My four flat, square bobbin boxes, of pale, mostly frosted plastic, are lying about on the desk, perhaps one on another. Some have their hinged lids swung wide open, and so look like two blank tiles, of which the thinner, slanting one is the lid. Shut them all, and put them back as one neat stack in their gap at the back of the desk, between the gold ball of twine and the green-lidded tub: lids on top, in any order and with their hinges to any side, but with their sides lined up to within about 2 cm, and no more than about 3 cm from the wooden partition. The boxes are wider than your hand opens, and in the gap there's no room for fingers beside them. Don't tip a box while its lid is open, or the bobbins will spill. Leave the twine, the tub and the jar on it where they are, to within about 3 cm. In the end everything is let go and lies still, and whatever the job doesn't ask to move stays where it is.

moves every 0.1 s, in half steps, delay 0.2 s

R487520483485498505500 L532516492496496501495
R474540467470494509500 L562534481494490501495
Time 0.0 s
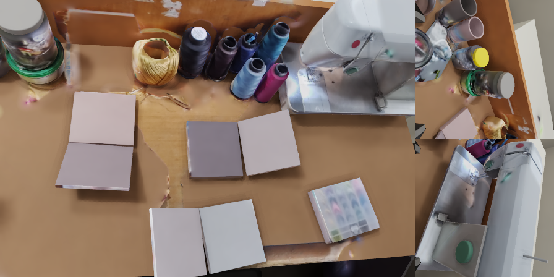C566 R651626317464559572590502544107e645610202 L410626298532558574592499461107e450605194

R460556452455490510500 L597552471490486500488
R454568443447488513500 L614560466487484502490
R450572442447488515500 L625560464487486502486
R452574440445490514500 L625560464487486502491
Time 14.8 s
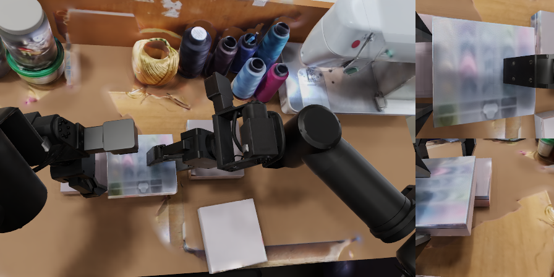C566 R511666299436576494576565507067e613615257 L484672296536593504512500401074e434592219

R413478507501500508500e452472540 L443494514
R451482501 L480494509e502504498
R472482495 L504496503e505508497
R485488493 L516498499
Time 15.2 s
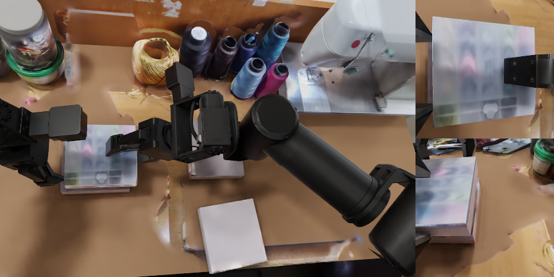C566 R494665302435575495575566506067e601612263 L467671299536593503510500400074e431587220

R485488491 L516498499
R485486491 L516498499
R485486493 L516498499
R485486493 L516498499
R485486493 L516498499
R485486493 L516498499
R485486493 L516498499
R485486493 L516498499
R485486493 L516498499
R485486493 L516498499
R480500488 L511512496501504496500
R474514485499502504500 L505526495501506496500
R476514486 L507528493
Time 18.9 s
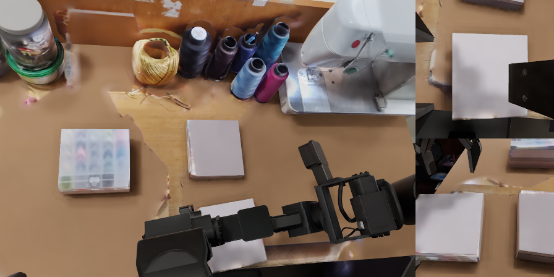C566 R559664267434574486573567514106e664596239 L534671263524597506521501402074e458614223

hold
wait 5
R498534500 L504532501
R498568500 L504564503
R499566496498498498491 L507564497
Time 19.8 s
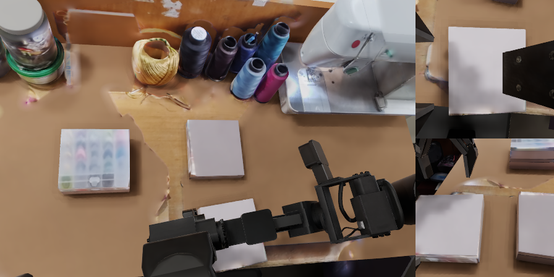C566 R558664268434574487572568515106e663596239 L534673262524597506520501402074e460615222

R499548496498498498491 L512546500
R496524499500500500481 L514522503
R498508498500500500486 L508508501e519510483
R496502499500500500479 L506500501e518508481
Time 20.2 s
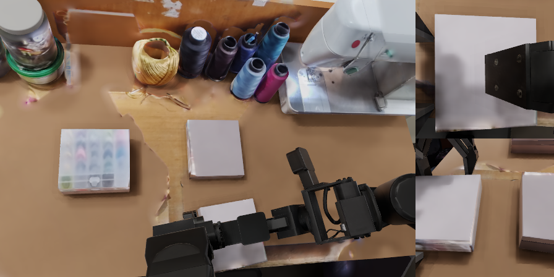C566 R558675267434574486572567516097e660600239 L536683263524597505520500402074e463617216

R496502499498500500486 L507502495
R494502497498500500482 L506500499
R493498495500500502487 L508498501
R485476495500500502491 L505476505
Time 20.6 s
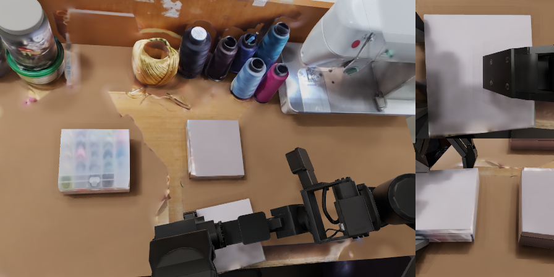C566 R558676268435575487573566516075e659600240 L536684263523597505521500402074e465618213

R478452496497500504495 L503454507e499500504
R453432512499502506500 L480434523502506498500e480490509
R431426522499504506500 L457428533501506496500
R404434537501504506500 L430440550503506496500
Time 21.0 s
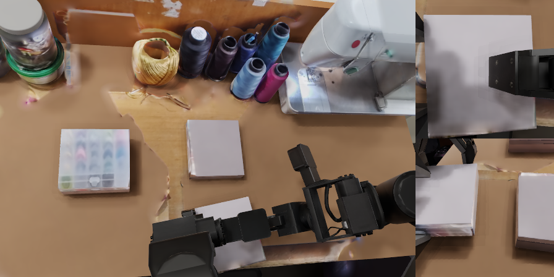C566 R557671269436576487575565514067e659601240 L534679264522597504520499402074e463617214

R388444545501502506500e419552534 L416452558503506496500
R380456545499502506500e404554537 L406464558502506498500
R380462547499504508500 L406470558502506498500
R378470547499504508500 L404476558e454460485
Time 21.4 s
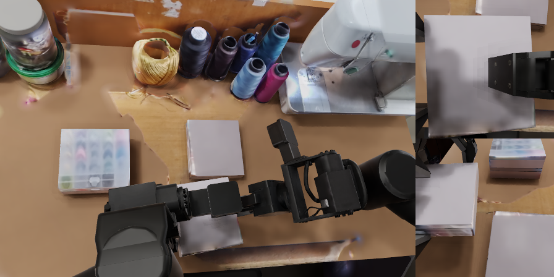C566 R541662277437577489576564512067e648607246 L517669273523597503517499401074e451610216

R378474545499504506500 L404482558502504498500e459462489
R376478543499502506500 L404488556500506498500
R376480543501502506500 L404490556500506498500
R378480545501502506500 L404492556500506498500
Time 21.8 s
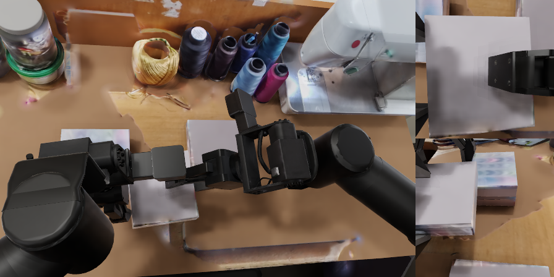C566 R519658288436576492576565509067e628613255 L496665285523597503513500401074e441601215

R378482543499502506500 L406494556501506496500
R398482536 L424494547
R416484527499502504500 L443496536500502498500
R450488509 L478498518
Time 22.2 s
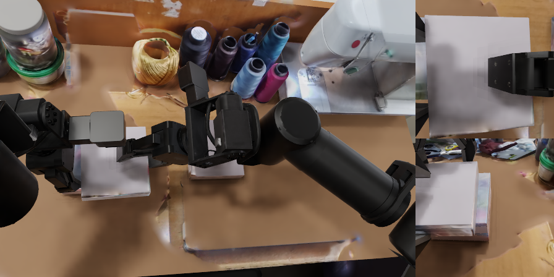C566 R498657299435576494575565507067e609611264 L474664296523597502510499400074e435594217

R474486495e491488515 L503498505
R487490492e502492511 L514498501
R487490492 L516498499
R487488492 L516498499
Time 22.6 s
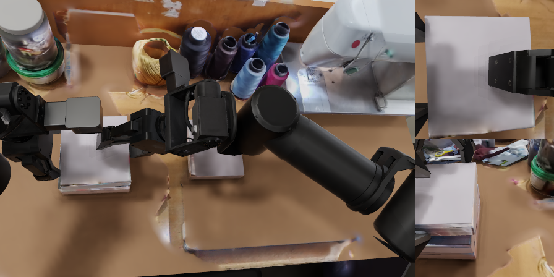C566 R491657302435576495576565505067e602609268 L467664299522598502510500400074e434592218

R487490492 L516498499
R487490492 L514498499
R487490492 L514498499
R487490492 L516498499
R487490492 L516498499
R487490492 L516498499
R487490492 L516498499
R487490492 L516498499
R484504489499502504500 L512512502501508496500
R480518488499508504500 L509528506501514496500
R482520487499506504500 L510530500499510496500
R486514489e503494509 L514524499
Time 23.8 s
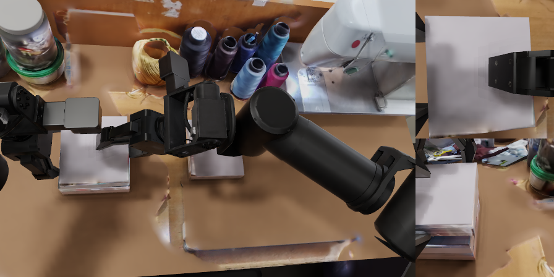C566 R491659302435576497575566504066e602609268 L467665300522597502507500400074e434592219

R494506497500500502500e509488518 L506512499500502498500
R506502501500500498500 L500502500500500500500
R514482501500500498540 L492482499
R520462502500500498540 L484466497
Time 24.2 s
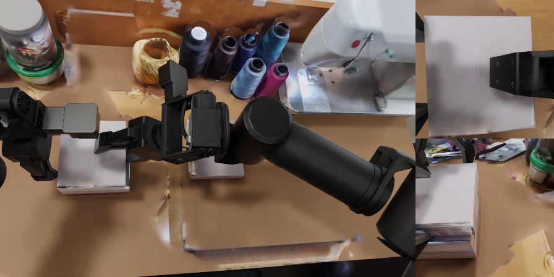C566 R490662302434575498575566502066e603608268 L466669300522598501504500400074e434593219

R525454507500500500530 L489450502
R527454507500500500511e536488517 L506444503
R549482511e550486515 L539458509
R570508517503498496500 L565476514
